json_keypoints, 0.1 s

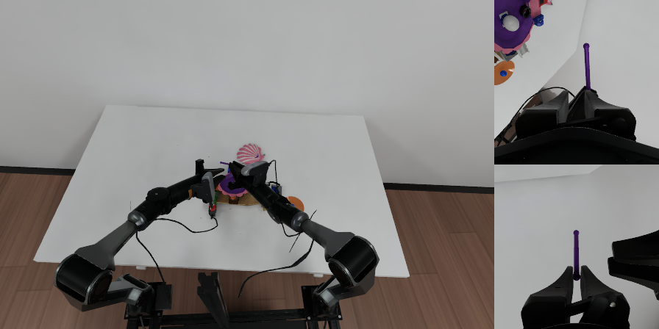R 364 7 297, 76 65 -9, -60 74 30, 7. L 334 50 291, 63 -70 -32, 56 13 82, 18. Camera -156 -22 1053, 57 -2 -82, 1 -100 3
{"right": {"points": [273.0, -70.4, 307.5, 372.1, -2.9, 292.7, 355.7, 17.4, 300.9]}, "left": {"points": [257.7, 134.6, 329.3, 344.2, 52.5, 306.0, 323.1, 47.7, 275.2]}}

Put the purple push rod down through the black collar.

{"right": {"points": [320.7, -44.2, 323.8, 415.9, 13.6, 277.5, 403.6, 33.1, 282.6]}, "left": {"points": [219.0, 177.6, 312.1, 320.6, 115.4, 287.8, 298.2, 101.4, 260.1]}}
